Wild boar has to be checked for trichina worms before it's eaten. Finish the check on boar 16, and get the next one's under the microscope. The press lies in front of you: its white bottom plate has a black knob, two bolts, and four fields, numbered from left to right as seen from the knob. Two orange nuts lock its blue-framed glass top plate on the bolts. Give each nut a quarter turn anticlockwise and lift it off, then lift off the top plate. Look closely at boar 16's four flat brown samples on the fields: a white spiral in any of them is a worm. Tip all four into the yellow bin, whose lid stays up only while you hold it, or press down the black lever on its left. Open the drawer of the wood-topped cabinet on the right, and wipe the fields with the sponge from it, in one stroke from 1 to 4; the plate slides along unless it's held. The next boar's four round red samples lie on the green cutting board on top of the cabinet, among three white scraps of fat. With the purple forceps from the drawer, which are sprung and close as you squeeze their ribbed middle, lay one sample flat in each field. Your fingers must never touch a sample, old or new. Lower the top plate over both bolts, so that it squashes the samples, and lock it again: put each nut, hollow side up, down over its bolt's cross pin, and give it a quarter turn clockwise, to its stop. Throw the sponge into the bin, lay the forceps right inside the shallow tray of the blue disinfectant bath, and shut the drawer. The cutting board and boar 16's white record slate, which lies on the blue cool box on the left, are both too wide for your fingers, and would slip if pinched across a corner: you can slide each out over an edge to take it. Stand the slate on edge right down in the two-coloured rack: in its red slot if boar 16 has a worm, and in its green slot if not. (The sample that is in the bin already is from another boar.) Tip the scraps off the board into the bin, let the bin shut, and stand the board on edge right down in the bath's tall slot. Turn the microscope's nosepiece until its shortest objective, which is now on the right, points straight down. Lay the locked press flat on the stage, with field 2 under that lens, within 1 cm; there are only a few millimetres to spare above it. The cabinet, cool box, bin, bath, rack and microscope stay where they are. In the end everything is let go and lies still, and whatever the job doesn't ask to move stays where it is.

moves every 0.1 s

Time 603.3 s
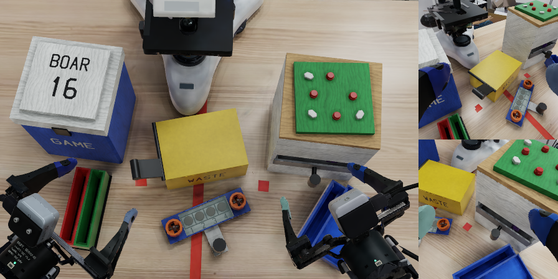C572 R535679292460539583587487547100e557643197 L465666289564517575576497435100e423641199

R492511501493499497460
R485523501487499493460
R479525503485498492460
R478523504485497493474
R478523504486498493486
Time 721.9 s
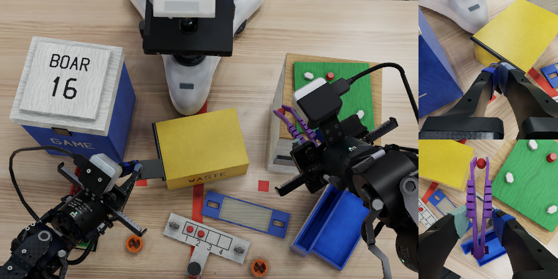C572 R529669304477583551585492551025e574640235 L470700305557542571578500437000e419652227

R470513483502499502490
R475519479
R478521477499499504490
R483523477499499504490
R486525477
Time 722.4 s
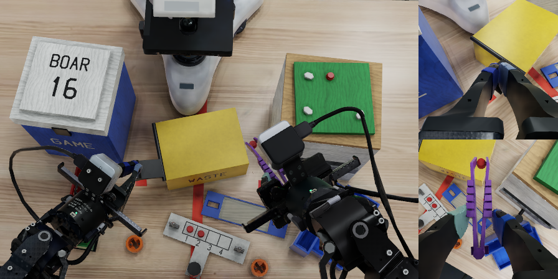C572 R521680294476583551586494551025e571644229 L470700305557542571578500437000e419652227

R485525477499500503490
R485525476499500503490
R486525477
R486526477499501503490
R487526477499501503490
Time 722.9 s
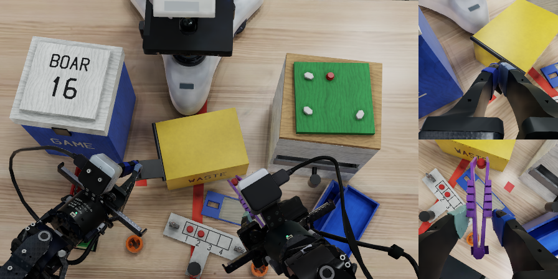C572 R515693283473582550586497551025e569646220 L470700305557542571578500437000e419652227

R487526476499501503490
R487526477
R487527477499501502490
R488526477499501502490
R492515487
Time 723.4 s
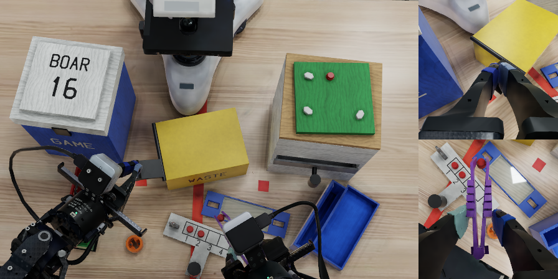C572 R510706271472583549587500550025e565647213 L470700305557542571578500437000e419652227

R493514491499501501490
R493515495500501500490
R493517493499500500490
R494513496
R495510498500500501490
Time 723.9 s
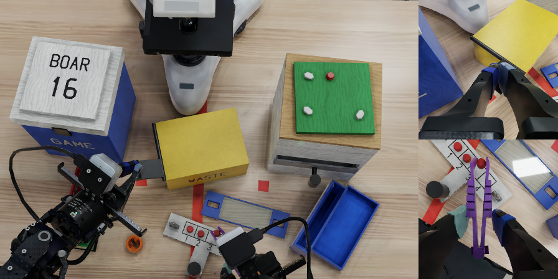C572 R508714267474585547587500549025e562649212 L470700305557542571578500437000e419652227

R495507498
R495505499500500501490
R495505500
R495505502
R496505503
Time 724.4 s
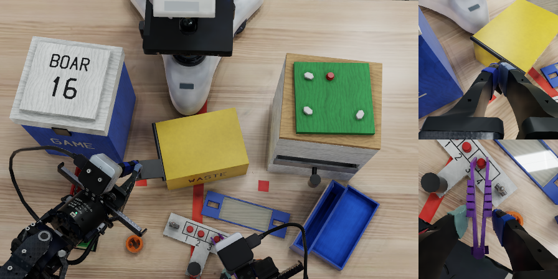C572 R508718266475586545587500549025e560650212 L470700305557542571578500437000e419652227

R495504503
R495501504
R495499503
R496499503
R496499503
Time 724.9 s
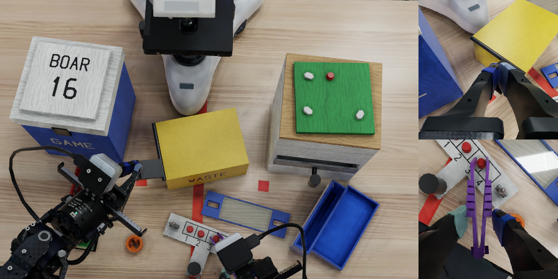C572 R508719266475585546587500549025e560650212 L470700305557542571578500437000e419652227

R496499503
R496498503
R497498502
R498499502
R498499501
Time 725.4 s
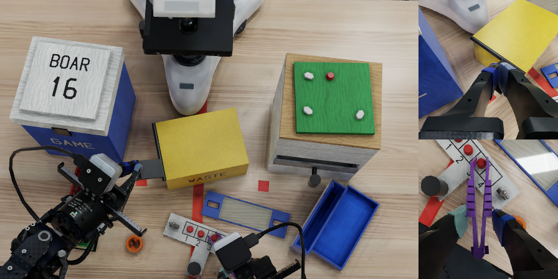C572 R507719266474585546587500549025e559651212 L470700305557542571578500437000e419652227

hold
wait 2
R500500500500500500509
hold
hold
R500500500500500500509
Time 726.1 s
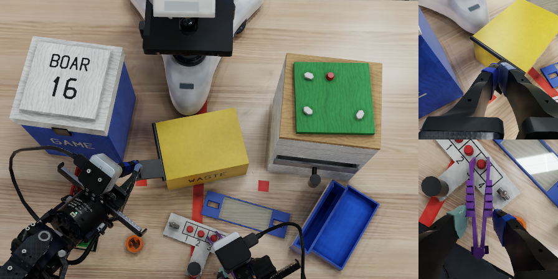C572 R507719267474585546587500549026e559651212 L470700305557542571578500437000e419652227

hold
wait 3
R500496500
R500492500
R501487500
R501484501
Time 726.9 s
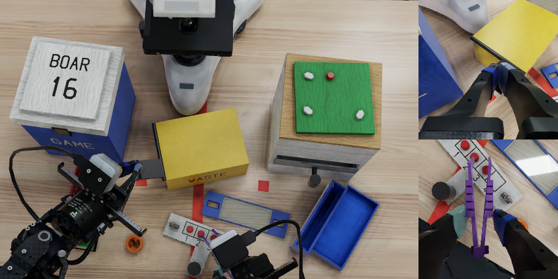C572 R505715267472584546587502549027e560650212 L470700305557542571578500437000e419652227

R508473515501500500500
R513462530502499500500
R516455542504499500500
R515454544504499501500
R515455542503498501500
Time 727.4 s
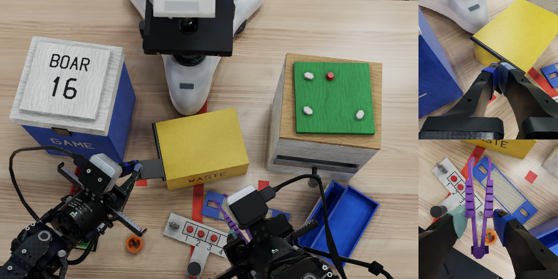C572 R511697280470584545586503551027e565648219 L470700305557542571578500437000e419652227

R516454543504498500500
R516454543505499500500
R516454543505499500500
R522458542504499500500
R528460543504500500500
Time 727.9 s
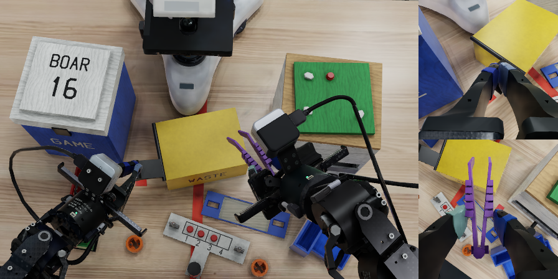C572 R518676299465581548584504555027e569647232 L470700305557542571578500437000e419652227

R535474535502502498500e506492516
R536483527502503498500
R537491521500504498500
R526494514500503498500
R526494513
